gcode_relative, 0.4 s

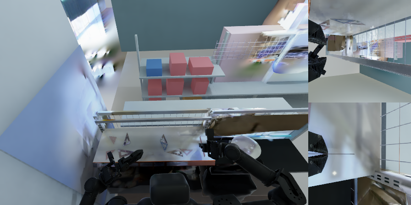R 453 -305 46, 57 -3 -82, -2 -100 2, 2. L 366 141 124, 57 -82 0, 0 0 100, 26. Camera -51 34 1037, 70 2 -72, 0 -100 -3

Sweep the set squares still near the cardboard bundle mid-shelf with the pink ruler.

T1 G91 G1 X1.3 Y4.3 Z-0.7 A-0.1 B0.1 C0.4 S0.0
T2 G91 G1 X0.0 Y0.0 Z0.0 A0.0 B0.0 C0.0 S25.9
